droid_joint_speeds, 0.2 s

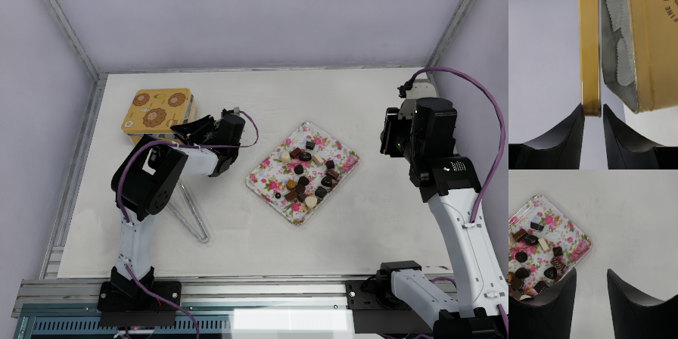R joints 4 56 61 -36 3 2, 301 -291 260, 86 1 -52, 1 -100 0, 30. L joints -31 121 64 20 -72 56, 437 239 101, 71 69 -17, -14 -10 -98, 17. Camera -171 0 948, 49 2 -87, 0 -100 -2

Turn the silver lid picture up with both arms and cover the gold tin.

[0.00, 0.00, 0.00, 0.00, 0.00, 0.00, 0.65, -0.04, 0.17, -0.16, 0.75, -0.09, 0.39, 1.00]
